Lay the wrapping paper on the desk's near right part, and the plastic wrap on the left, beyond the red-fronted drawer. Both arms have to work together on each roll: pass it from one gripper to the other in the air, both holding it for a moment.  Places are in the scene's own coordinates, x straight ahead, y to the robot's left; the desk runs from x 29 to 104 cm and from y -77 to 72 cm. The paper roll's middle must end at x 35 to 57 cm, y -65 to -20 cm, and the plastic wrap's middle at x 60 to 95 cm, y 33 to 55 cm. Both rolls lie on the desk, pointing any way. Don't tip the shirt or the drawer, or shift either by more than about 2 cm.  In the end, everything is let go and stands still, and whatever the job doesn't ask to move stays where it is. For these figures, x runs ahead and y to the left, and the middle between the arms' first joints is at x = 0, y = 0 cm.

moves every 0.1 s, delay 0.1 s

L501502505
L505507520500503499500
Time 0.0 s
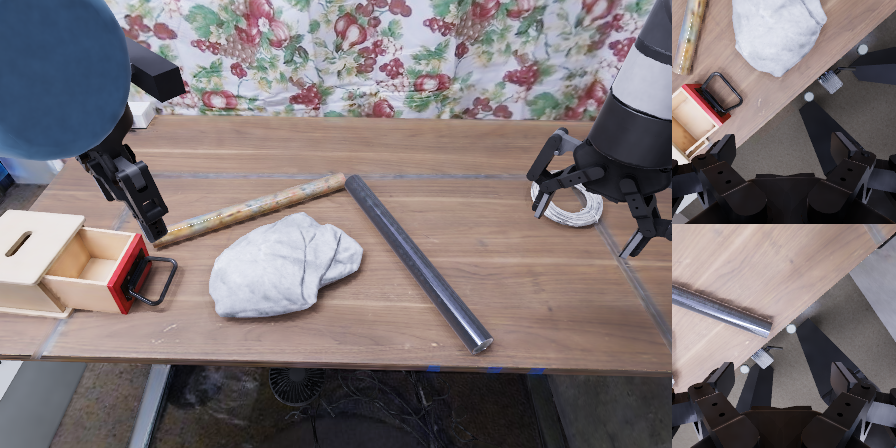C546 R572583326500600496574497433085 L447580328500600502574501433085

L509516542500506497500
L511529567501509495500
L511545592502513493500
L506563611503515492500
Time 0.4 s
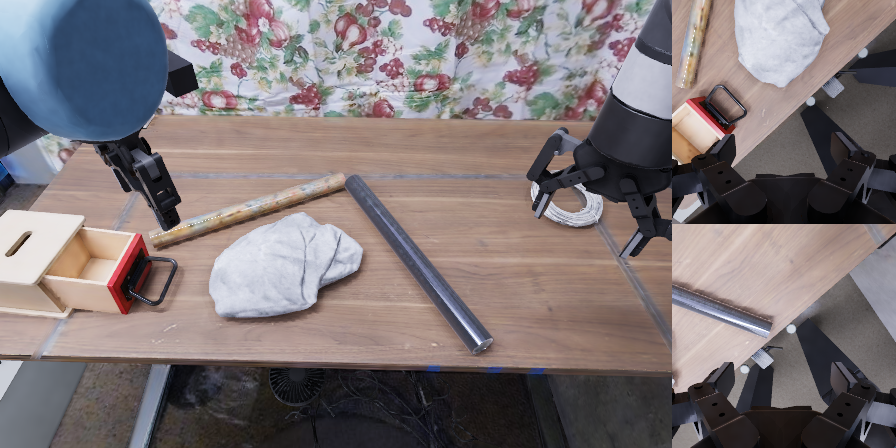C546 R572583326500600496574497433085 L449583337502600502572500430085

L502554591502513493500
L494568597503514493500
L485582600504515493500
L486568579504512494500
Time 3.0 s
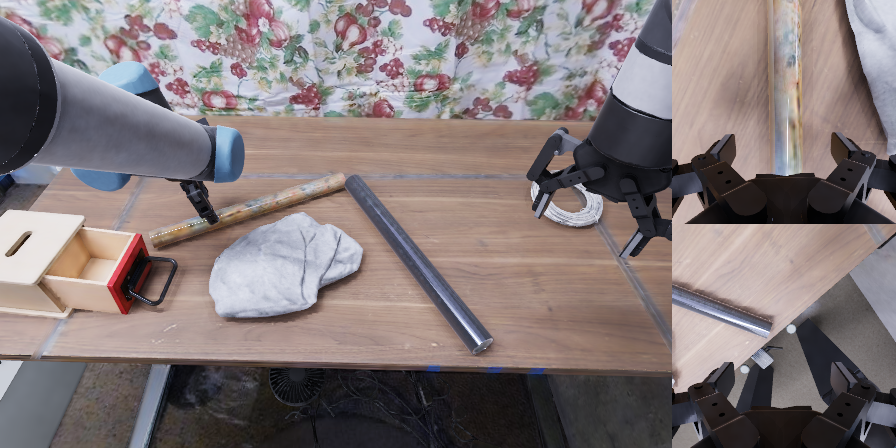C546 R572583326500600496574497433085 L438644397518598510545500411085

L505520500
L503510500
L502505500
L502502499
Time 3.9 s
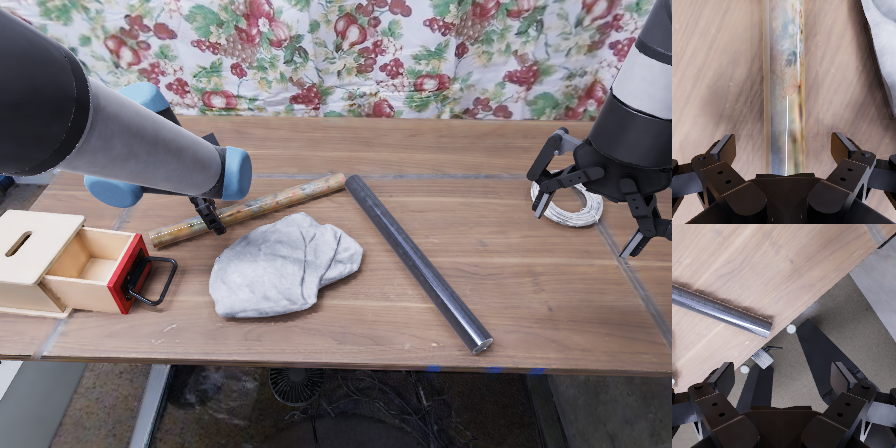C546 R572583326500600496574497433085 L440651397518598509545500411085

L501499500500501500460
hold
L501499500500500500460
L500499500500500500460
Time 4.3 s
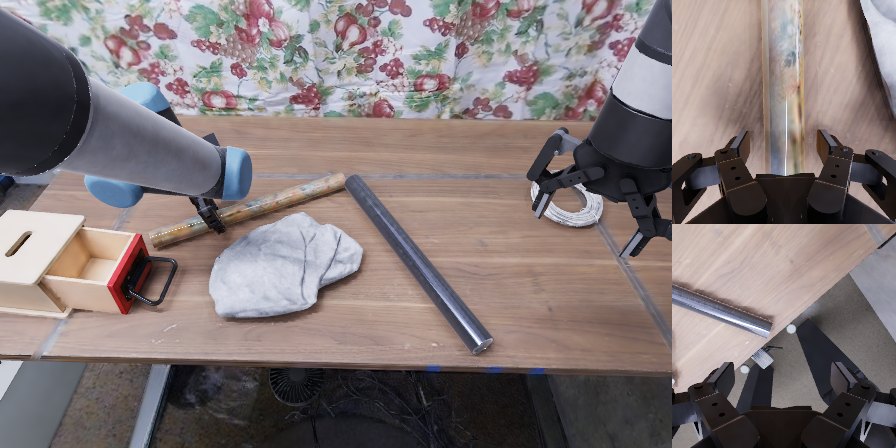C546 R572583326500600496574497433085 L440651397518598509544500410053

L500499500500500500460
L500498500500500500460
L500497500500500500463
L500495500500500500469
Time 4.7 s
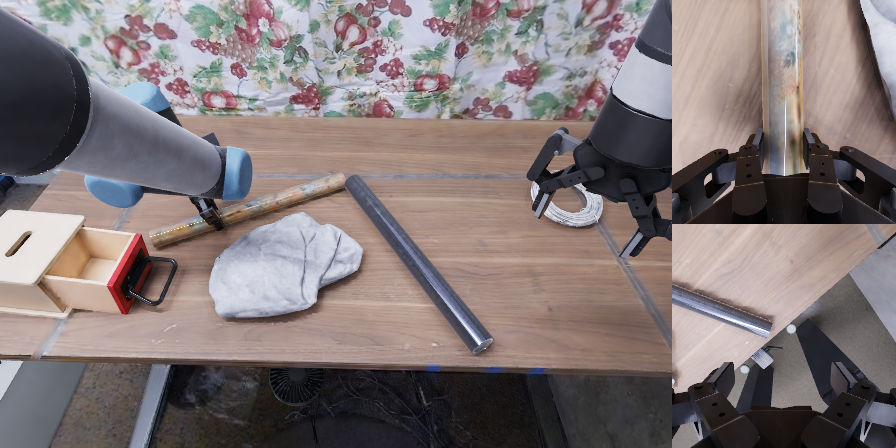C546 R572583326500600496574497433085 L440651397518598509544500410031

L500490500500500500470
L500484500500500500470
L500478501
L500475501
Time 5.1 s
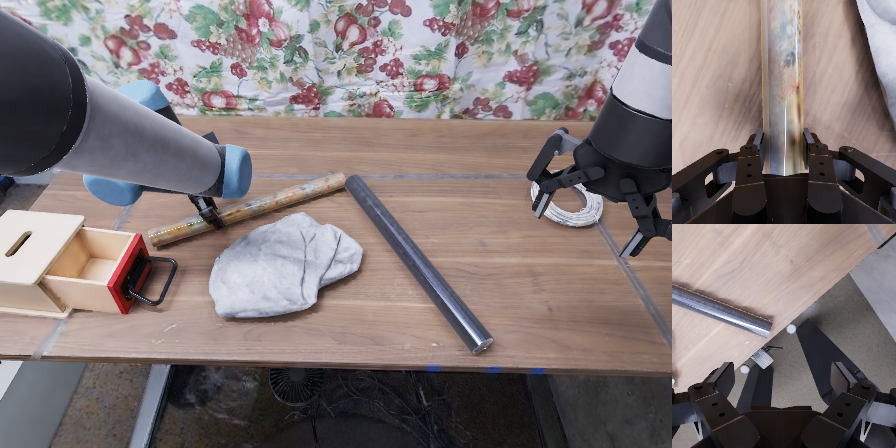C546 R572583326500600496574497433085 L440650396518598509544500410030

L500473502
L500472502
L500471502
L500471502
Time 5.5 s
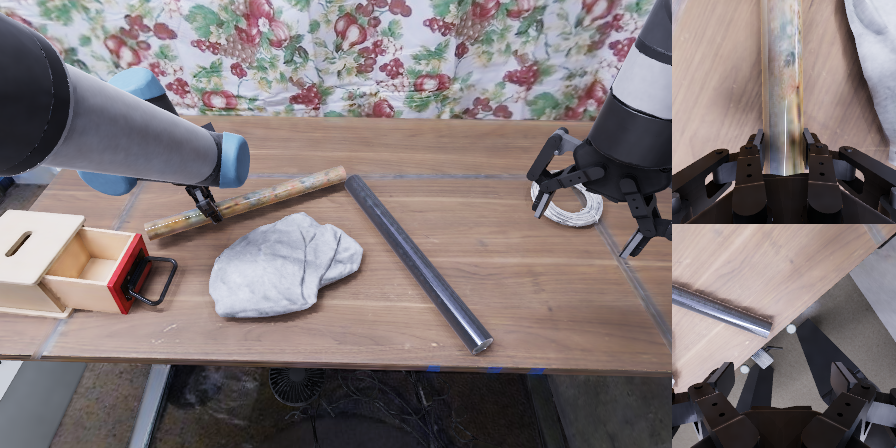C546 R572583326500600496574497433085 L440644396518598509544500410030

L500471502
L500471502
L500471502
L500471502
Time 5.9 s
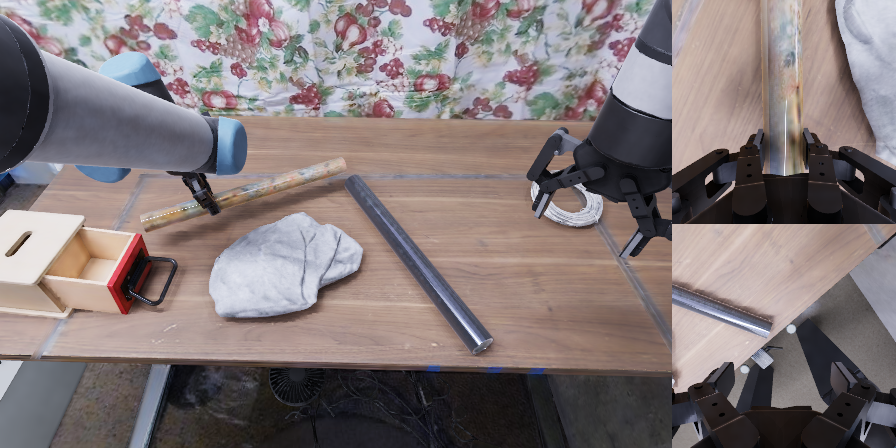C546 R572583326500600496574497433085 L440638396518598509544500410030

L500471502
L500470502
L500470502
L500471502
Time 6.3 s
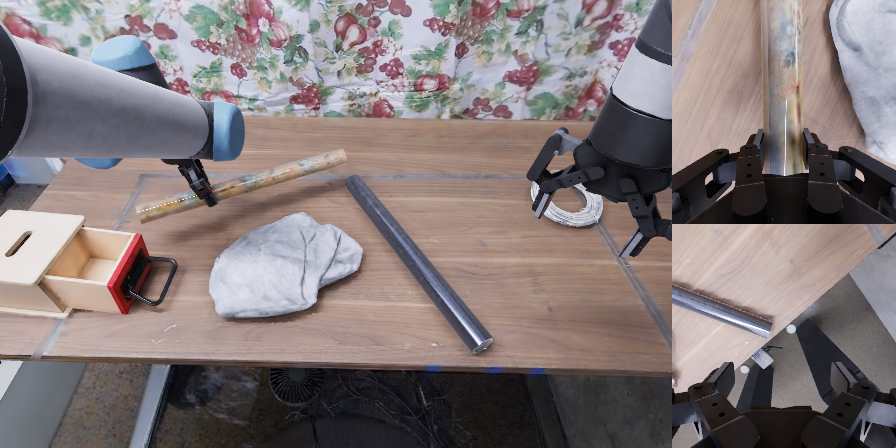C546 R572583326500600496574497433085 L440633396518598509544500410030

L500477502
L500483502
L500488502
L500492502
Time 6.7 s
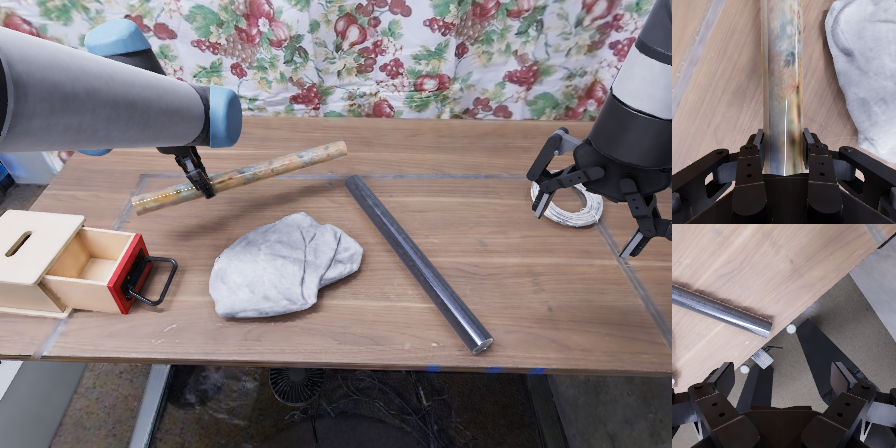C546 R572583326500600496574497433085 L440628396518598509544500410030

L500495501
L500497501
hold
hold
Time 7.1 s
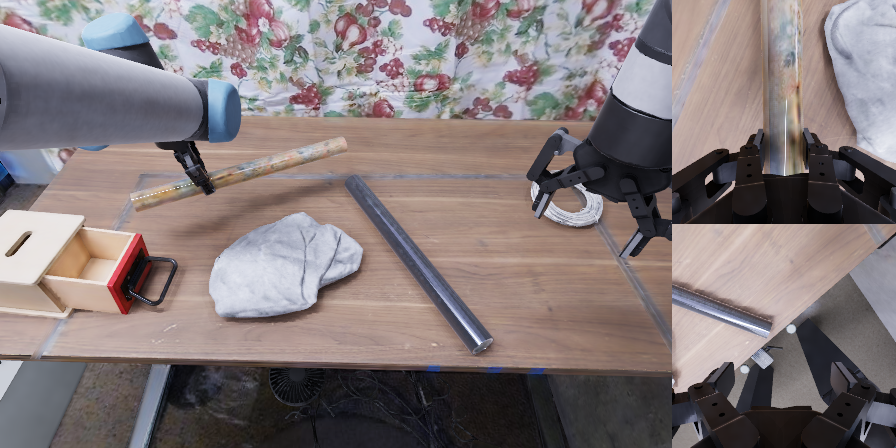C546 R572583326500600496574497433085 L440626397518598509544500410030

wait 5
L500502500
L500502499
L507499500
L527490501499498500490
L555476501499496500490
L585460499499493501490
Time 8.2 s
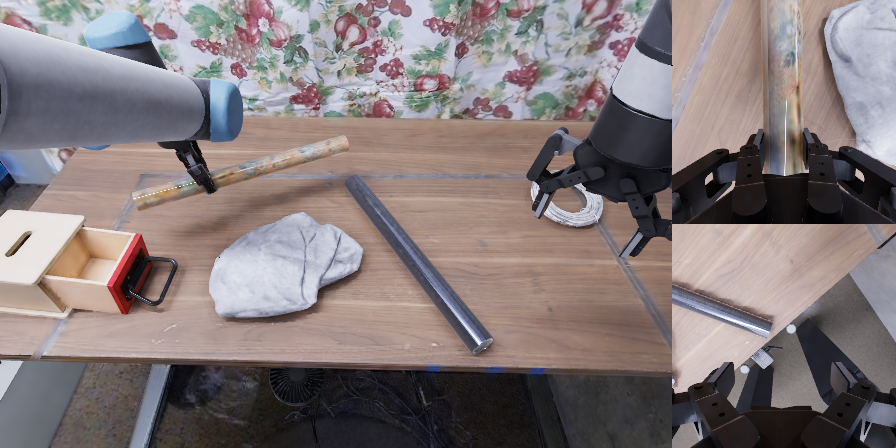C546 R572583326500600496574497433085 L442625397518598509545500411030

L610447494500491501490
L592454494500493500490
L599450487500492500490
L599449481500492499490
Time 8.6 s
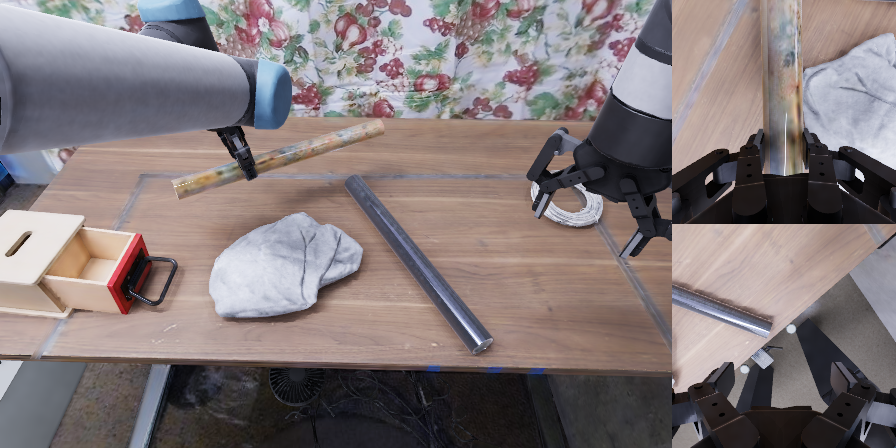C546 R572583326500600496574497433085 L464615396517598510550500414030

L596450478500492499490
L580457479501494499490
L556469484501496500490
L533480489
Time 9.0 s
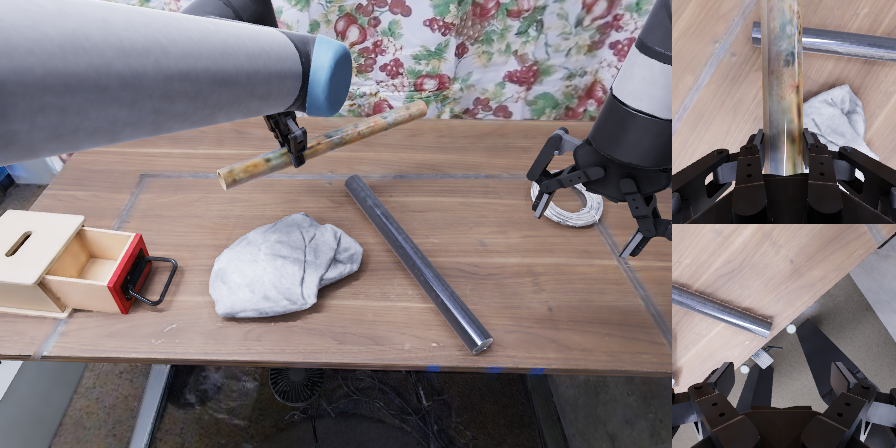C546 R572583326500600496574497433085 L486605392517598511555500417030

L518488494
L508493497
L504495499
L502496499
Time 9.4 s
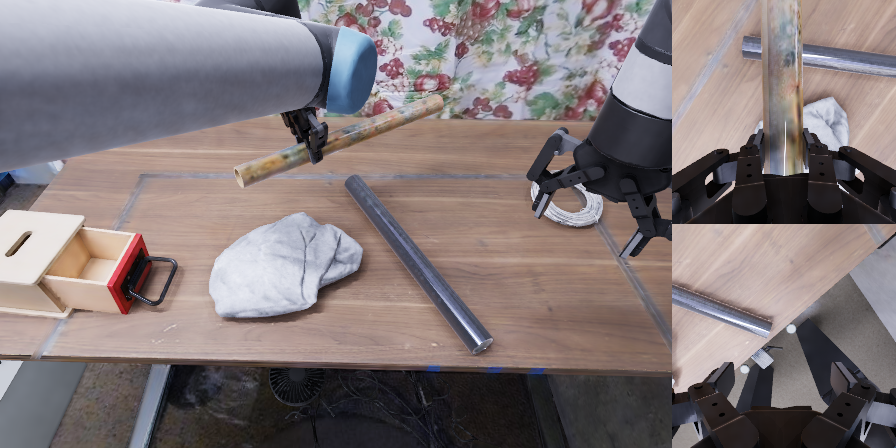C546 R572583326500600496574497433085 L492602390517598512557500418030

L501496500
L501496500
L501497500
L501497500
L501497500
L501497500
L501497500
L500497500
L500498500
hold
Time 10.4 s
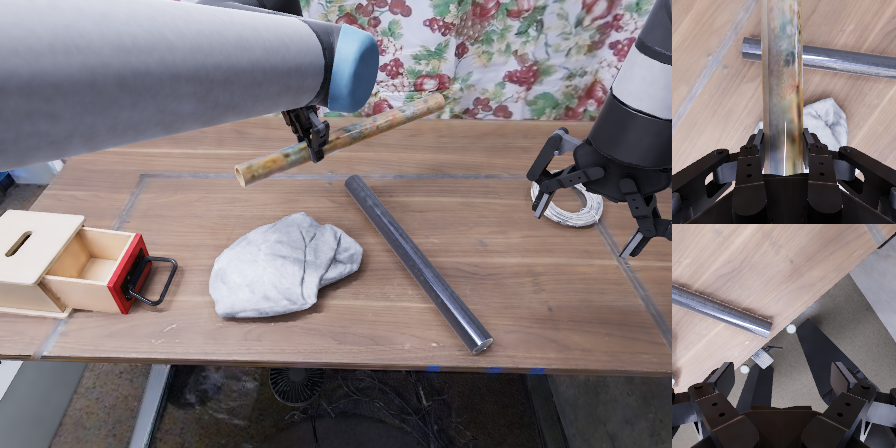C546 R572583326500600496574497433085 L492601390517598512557500418030

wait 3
R499498504
R497493516500501501500
R493485535500503502500
R486477559500505503500
